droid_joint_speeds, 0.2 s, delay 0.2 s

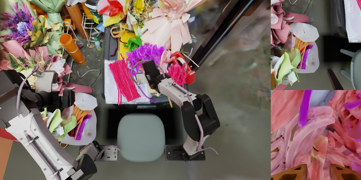R joints 27 111 72 -18 20 -80, 442 -68 78, 61 -7 -79, 78 22 58, 22. L joints 37 76 96 -90 16 35, 225 345 311, 43 -1 -90, -1 -100 0, 94. Camera 43 42 869, 35 -1 -94, 0 -100 1

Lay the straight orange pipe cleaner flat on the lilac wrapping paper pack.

[0.01, -0.25, 0.14, -0.44, -0.01, 0.11, 0.77, 0.00, 0.00, 0.00, 0.00, 0.00, 0.00, 0.00]
